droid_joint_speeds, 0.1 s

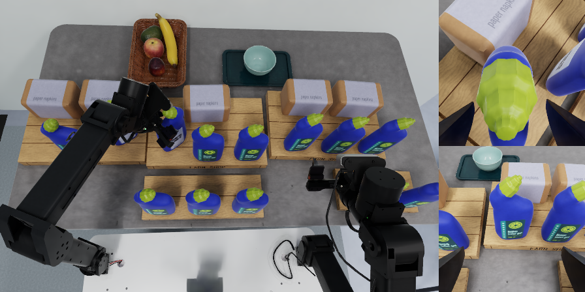R joints 2 38 66 -65 2 2, 198 -304 297, 79 -1 -61, -1 -100 0, 87. L joints -23 93 83 -48 18 26, 357 97 190, 34 -46 -82, -80 -60 1, 63. Camera -7 8 932, 37 -7 -93, -4 -100 6

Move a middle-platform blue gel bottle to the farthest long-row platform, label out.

[0.00, 0.00, 0.00, 0.00, 0.00, 0.00, 0.01, 0.00, -0.03, -0.03, 0.02, -0.01, 0.00, 0.75]
